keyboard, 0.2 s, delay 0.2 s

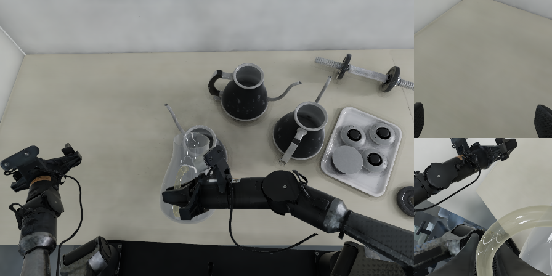R -92 575 124, -93 35 6, 32 75 58, 11. L -435 689 249, -39 57 72, 88 0 48, 98. Camera 869, -3 92 40, 100 3 0

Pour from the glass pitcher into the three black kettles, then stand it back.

R> a10 r11 s10 i4 q4 j2 x11
